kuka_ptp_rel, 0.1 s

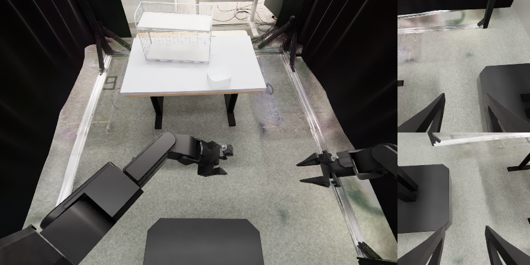R joints -12 50 32 -69 17 64 -31, 408 -324 136, 5 73 -68, 100 -7 0, 52. L joints 19 -10 -41 73 6 -58 -27, 429 -59 138, -4 -73 -68, -100 7 -1, 51. Torso joints 40. Base. Camera 219 25 723, 50 1 -86, 1 -100 0

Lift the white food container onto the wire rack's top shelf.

R: GRIP(51.2)
L: GRIP(52.3)
SET_base({forward 4.9, left 1.2, turn_left -0.05})
